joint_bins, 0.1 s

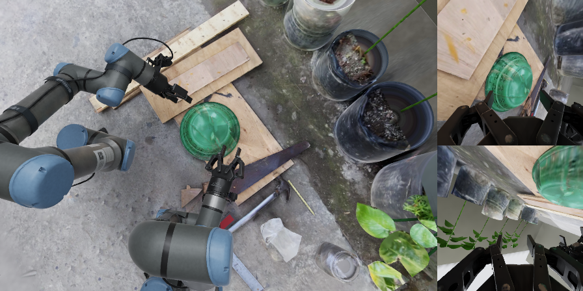R joints -39 -120 -147 79 79 157, 458 -16 216, 75 65 -14, -64 66 -39, 50. L joints -47 -74 -145 -59 46 7, 409 247 141, 41 -57 -71, 45 -55 70, 88. Camera 339 -129 1202, 9 15 -99, 86 -52 0

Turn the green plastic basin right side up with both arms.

127 124 130 135 128 128 147 119 131 122 147 133 104 255
